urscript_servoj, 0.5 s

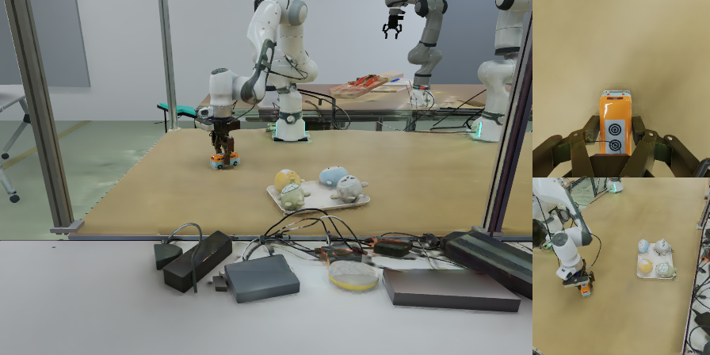R joints -6 21 -27 -132 19 151 7, 430 -301 26, 0 -1 -100, -81 -59 0, 49. Camera 1964 -117 550, -93 0 -36, 0 100 0
servoj([-0.1046, 0.3656, -0.4741, -2.3108, 0.3255, 2.6319, 0.1217])
rq_move(63)

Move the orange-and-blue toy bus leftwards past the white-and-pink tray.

servoj([-0.0293, 0.2426, -0.5401, -2.3529, 0.2144, 2.5552, 0.2219])
rq_move(219)
